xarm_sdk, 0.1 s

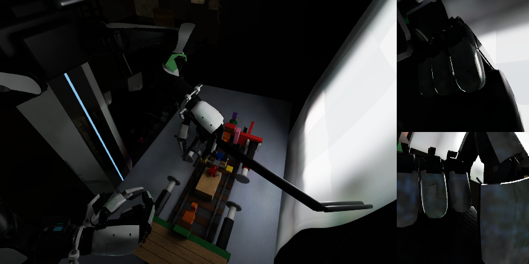R 396 -198 232, 1 96 27, -91 -10 40, 0, tips 39 81 64, 39 56 67, 23 74 8, 39 72 -5, 53 72 -17. L 449 -27 232, 11 -82 -56, 97 22 -13, 47, tips 28 -109 74, 30 -36 77, 20 -74 9, 32 -73 -5, 47 -73 -20. Camera 619 -317 679, -32 60 -73, 88 47 0
right.set_servo_cartesian([396.4, -197.7, 231.8, 55.9, 61.4, 148.6])
right.set_gripper_position(0)
right.move_thumb(38.8, 80.9, 63.5)
right.move_index(38.6, 56.5, 67.0)
right.move_middle(23.4, 73.7, 8.3)
right.move_ring(38.7, 71.8, -4.9)
right.move_little(52.8, 72.4, -16.6)
left.set_servo_cartesian([449.1, -27.2, 231.9, -167.1, 55.0, 113.1])
left.set_gripper_position(421)
left.move_thumb(27.8, -108.7, 74.1)
left.move_index(30.2, -35.6, 76.7)
left.move_middle(19.5, -73.9, 8.9)
left.move_ring(32.0, -72.9, -4.8)
left.move_little(47.4, -72.7, -19.8)

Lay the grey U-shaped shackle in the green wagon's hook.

right.set_servo_cartesian([405.1, -235.7, 221.3, 59.8, 64.1, 152.6])
right.move_middle(23.3, 73.7, 8.2)
right.move_ring(38.6, 71.8, -5.0)
right.move_little(52.8, 72.4, -16.7)
left.set_servo_cartesian([467.5, -11.1, 208.4, -173.7, 55.7, 108.2])
left.set_gripper_position(0)
left.move_little(47.3, -72.7, -19.9)
